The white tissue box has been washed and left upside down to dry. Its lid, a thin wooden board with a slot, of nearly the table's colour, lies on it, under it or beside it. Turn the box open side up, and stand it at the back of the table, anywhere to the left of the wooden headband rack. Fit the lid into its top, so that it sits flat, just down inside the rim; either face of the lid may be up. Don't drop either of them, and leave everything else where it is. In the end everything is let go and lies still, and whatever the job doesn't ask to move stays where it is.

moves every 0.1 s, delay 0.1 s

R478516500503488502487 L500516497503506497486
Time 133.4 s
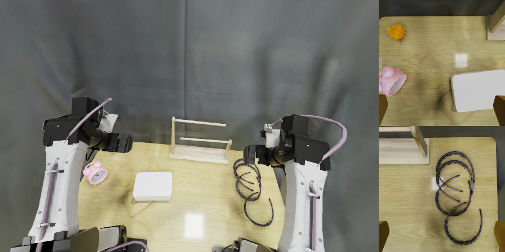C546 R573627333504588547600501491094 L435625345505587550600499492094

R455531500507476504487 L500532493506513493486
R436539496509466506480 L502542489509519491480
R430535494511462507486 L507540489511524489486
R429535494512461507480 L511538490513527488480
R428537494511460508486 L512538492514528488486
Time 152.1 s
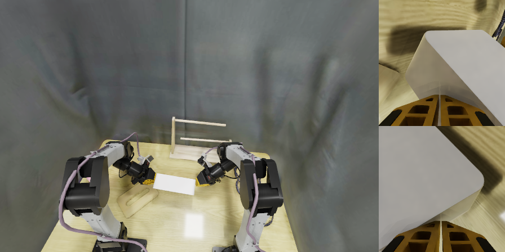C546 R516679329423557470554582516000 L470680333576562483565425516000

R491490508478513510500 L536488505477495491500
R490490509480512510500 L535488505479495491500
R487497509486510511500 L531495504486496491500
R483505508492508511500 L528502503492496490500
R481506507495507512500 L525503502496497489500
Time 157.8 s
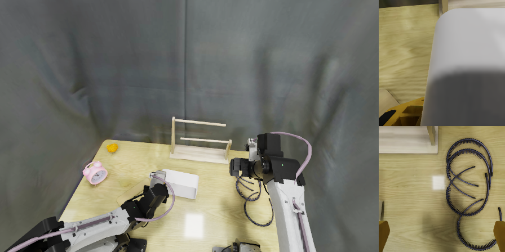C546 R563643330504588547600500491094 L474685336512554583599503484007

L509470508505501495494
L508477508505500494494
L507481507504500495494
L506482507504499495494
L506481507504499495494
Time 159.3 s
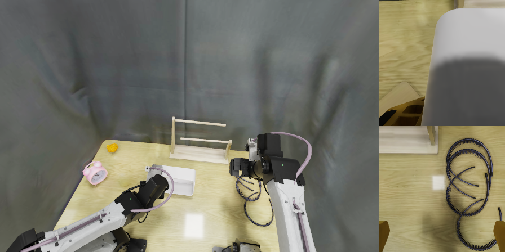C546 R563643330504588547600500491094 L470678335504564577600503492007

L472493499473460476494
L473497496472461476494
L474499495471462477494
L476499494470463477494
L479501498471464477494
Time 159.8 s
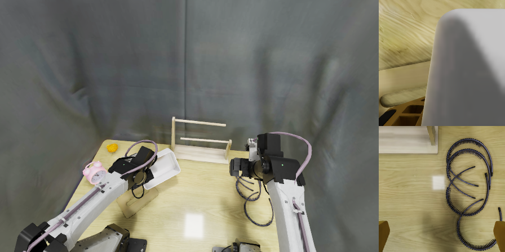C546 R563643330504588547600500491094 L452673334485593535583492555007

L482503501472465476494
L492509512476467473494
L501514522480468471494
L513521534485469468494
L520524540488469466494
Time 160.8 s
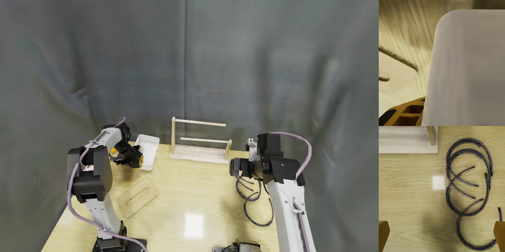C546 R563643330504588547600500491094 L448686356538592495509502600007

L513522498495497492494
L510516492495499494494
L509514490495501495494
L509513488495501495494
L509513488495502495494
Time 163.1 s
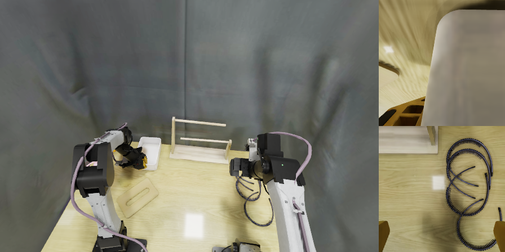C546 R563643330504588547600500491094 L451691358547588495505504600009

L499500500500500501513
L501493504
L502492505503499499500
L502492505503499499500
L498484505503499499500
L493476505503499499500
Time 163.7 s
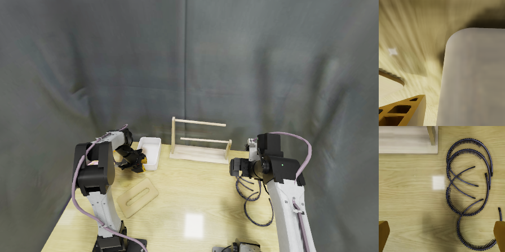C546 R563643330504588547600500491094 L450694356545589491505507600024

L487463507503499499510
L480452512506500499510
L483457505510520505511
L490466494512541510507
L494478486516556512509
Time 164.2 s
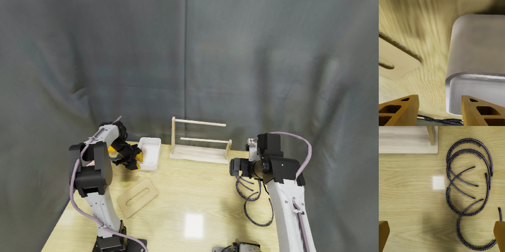C546 R563643330504588547600500491094 L446682354544589485513510599038

L495485484519564513507
L493491484522566510507
L493496479522568508505
L493503478522568506506
L494506478522569505500
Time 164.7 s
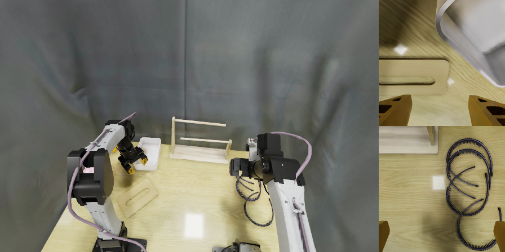C546 R563643330504588547600500491094 L446678347522596484578493562050

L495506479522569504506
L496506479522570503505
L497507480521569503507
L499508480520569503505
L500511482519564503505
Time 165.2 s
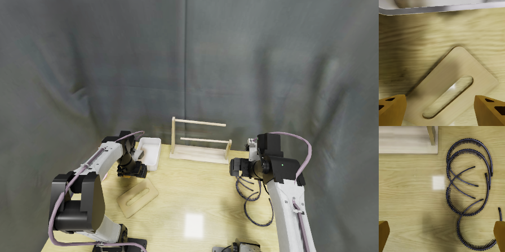C546 R563643330504588547600500491094 L445682339513599501597488481060

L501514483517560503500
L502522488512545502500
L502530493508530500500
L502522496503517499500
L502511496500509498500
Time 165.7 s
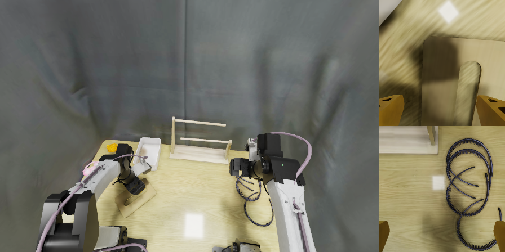C546 R563643330504588547600500491094 L445690334514598512569499428064

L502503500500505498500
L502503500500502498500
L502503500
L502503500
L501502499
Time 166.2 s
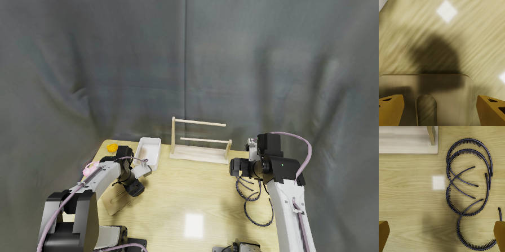C546 R563643330504588547600500491094 L445692334515598512565499424064

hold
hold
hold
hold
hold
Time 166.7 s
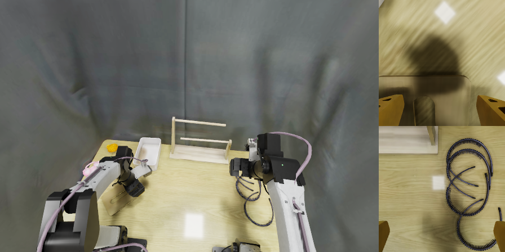C546 R563643330504588547600500491094 L446692333516598511565498424064

L488501502
L476501503
L470500505
L473497507502503500500
L478494510503504500500
L486492511504504501500
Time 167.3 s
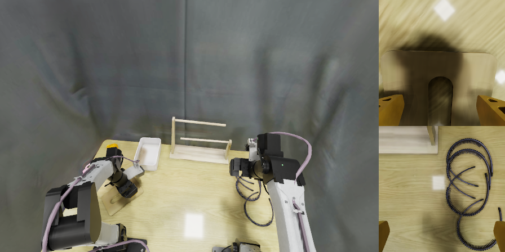C546 R563643330504588547600500491094 L436695333517598509568495426064

L488491511503503501500
L489491510503502501500
L487492510503502501500
L489492510503502501500
L489492510
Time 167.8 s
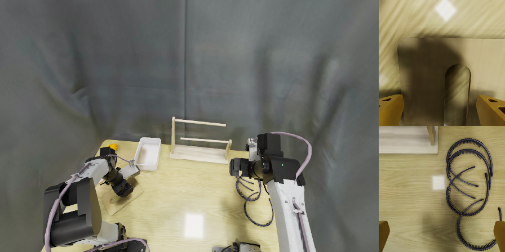C546 R563643330504588547600500491094 L432695334517598510566496425064

L489491510
L489491510
L492491509
L495492509
L497492508
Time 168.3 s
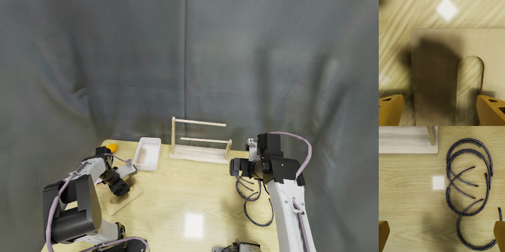C546 R563643330504588547600500491094 L428695334517598511566497425064

L497492508
L497491508
L497491508
L498493507
L499497504
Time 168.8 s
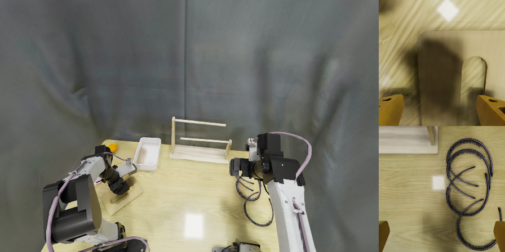C546 R563643330504588547600500491094 L428694336517598511565498424064

hold
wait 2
L500502500
L500506499
L500508498
L501510498
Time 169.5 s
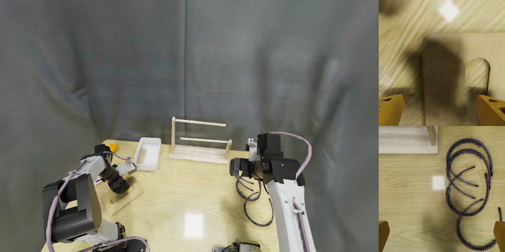C546 R563643330504588547600500491094 L428693337516598512565499424064

L501512497
L502513495
L503515492
L503517491497501499500
L503516490497501499500
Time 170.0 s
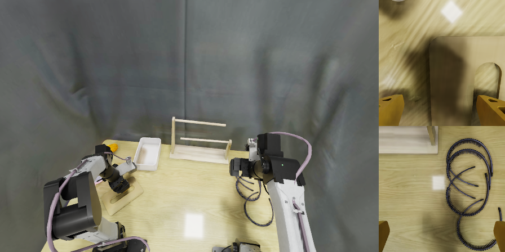C546 R563643330504588547600500491094 L427695339516598514565501424064

L503516490497501499500
L503515491
L503516491
L504516490
L504517490
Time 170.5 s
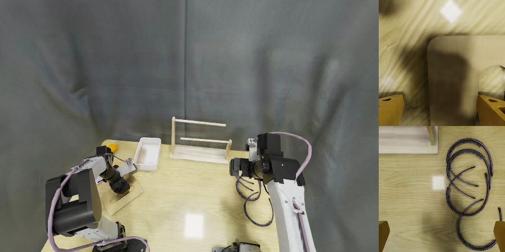C546 R563643330504588547600500491094 L427698339516598514564500423064

L500500500500500500500
L500500500
hold
hold
L500500500500500500494
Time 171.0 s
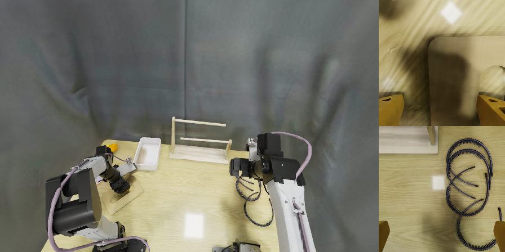C546 R563643330504588547600500491094 L427698339517597515564500423064

L500499500500500500494
L500499500500500500460
L500500500500500500460
L500500500501500501461
L500500500501500501479
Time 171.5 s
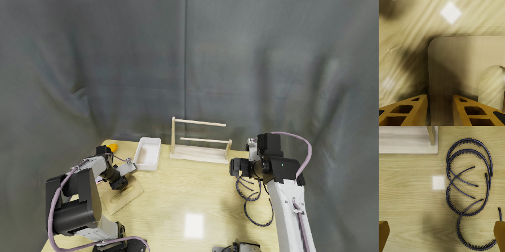C546 R563643330504588547600500491094 L427698339517598514564500423012

hold
hold
hold
hold
L500495499
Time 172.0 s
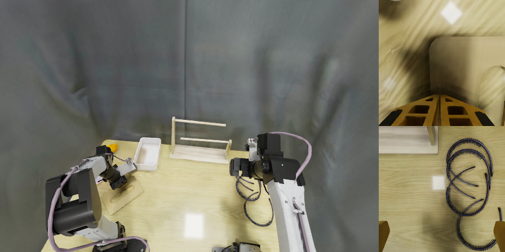C546 R563643330504588547600500491094 L427698340517597515564501423000

L500489498
L500473498
L499459501
L496465508503500501500
L496479510504500502500
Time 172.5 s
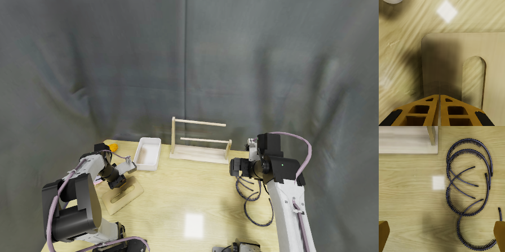C546 R563643330504588547600500491094 L428690338517598513564499424000

L498494504
L499497501
L499497500
L499497500
L499497501
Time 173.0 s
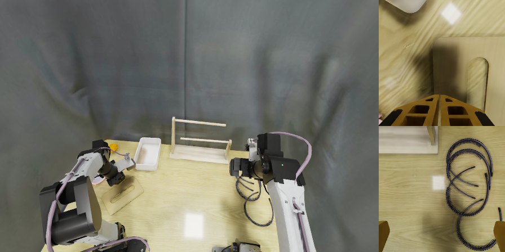C546 R563643330504588547600500491094 L427687339517597515564500424000

L498497502
L499498502
hold
hold
hold
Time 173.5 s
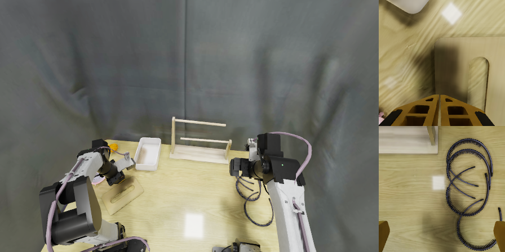C546 R563643330504588547600500491094 L427687340516597515564501424000

L501505498499500500540
L501508497498500500540
L502511495498500499540
L502514494497500499526
L503517493497500499516
L505520490495500498500
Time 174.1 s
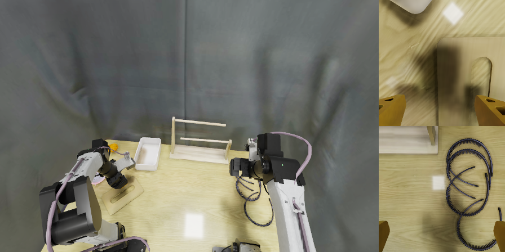C546 R563643330504588547600500491094 L426687340516597516564502424062

L505521487494500498500
L505520488494500498500
L505517489495500498500
L504515491496500498500
L504514491496500498500
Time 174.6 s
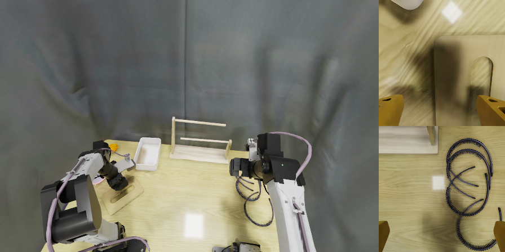C546 R563643330504588547600500491094 L427689339516598515564501424064

L504514491496500498500
L504514491496500498500
L505514491496500498500
L504510492497500498500
L502505496
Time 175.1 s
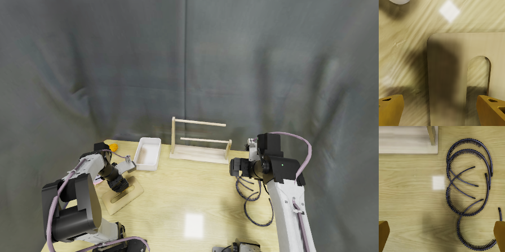C546 R563643330504588547600500491094 L427692338517598512564499424064

L501502499
hold
hold
hold
L501503501
L501506501
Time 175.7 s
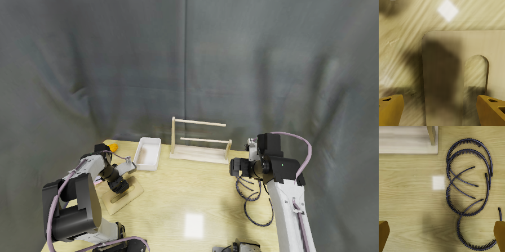C546 R563643330504588547600500491094 L427693337517598512564498424064

L501507500
L501507499
L501507500
L501507500
L501508500
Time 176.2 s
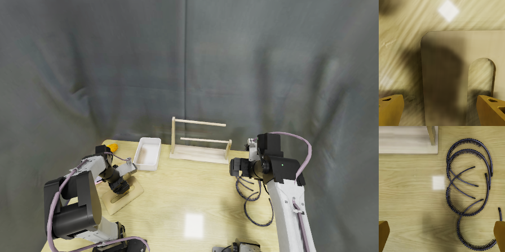C546 R563643330504588547600500491094 L427696337517598512564498424064

L501508500
L501507500
L501507500
L501506500
L501507499
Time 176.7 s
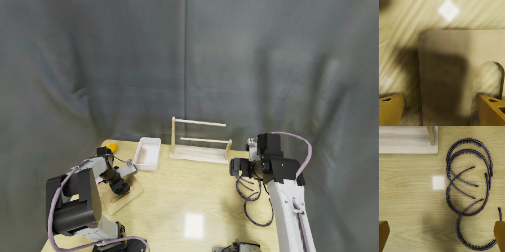C546 R563643330504588547600500491094 L427699337517598512564498424064

L501507499
L500500500
L500500500500500500500
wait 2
L500500500500500500494
L500499500500500500494
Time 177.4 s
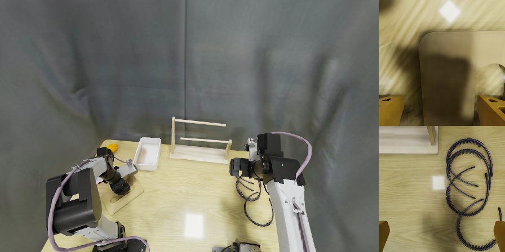C546 R563643330504588547600500491094 L427699338517598513564499424063

L500499500500500500460
L500499500500500500460
L500499500500500500460
L500499500500500500460
L500499500500500500460
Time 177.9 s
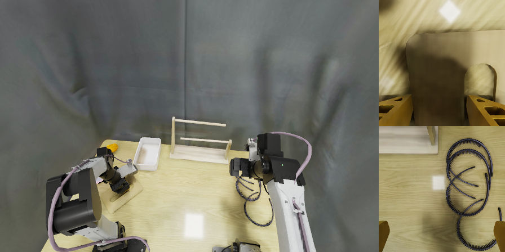C546 R563643330504588547600500491094 L427699338517598513564499424046

L500494500
L500488500
L499472502
L497456505
L494460513506500503490
L493472517508500504490
